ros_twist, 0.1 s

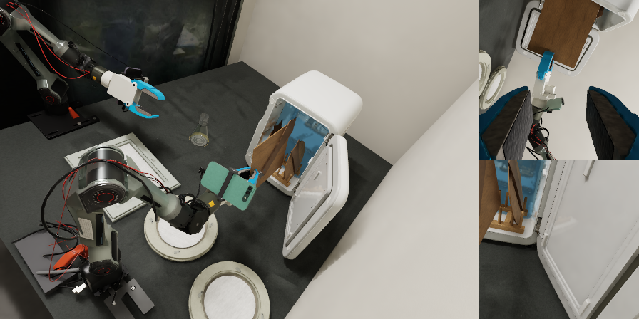R 462 -301 204, 93 31 -20, 35 -90 24, 3. L 269 46 234, 55 -84 -1, 36 22 91, 51. Camera -44 -707 863, 52 50 -69, 83 -50 27

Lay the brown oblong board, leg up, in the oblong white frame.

right_twist: {linear: {x: -0.131, y: -0.061, z: 0.007}, angular: {x: -0.03, y: -0.02, z: 0.01}}
right_gripper: {position: 0.000}
left_twist: {linear: {x: 0.000, y: 0.000, z: 0.000}, angular: {x: 0.00, y: 0.00, z: 0.00}}
left_gripper: {position: 0.050}
